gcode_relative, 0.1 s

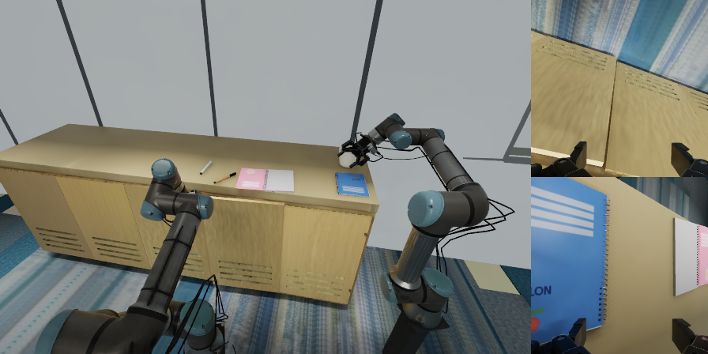R 537 -257 91, 19 63 -75, 20 73 66, 88. L 372 531 31, 51 -2 -86, -1 100 -2, 88. Camera -566 325 719, 84 -13 -52, -15 -99 1

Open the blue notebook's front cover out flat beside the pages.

T1 G91 G1 X-17.8 Y-12.9 Z-5.1 A0.7 B-0.1 C-0.4 S87.6
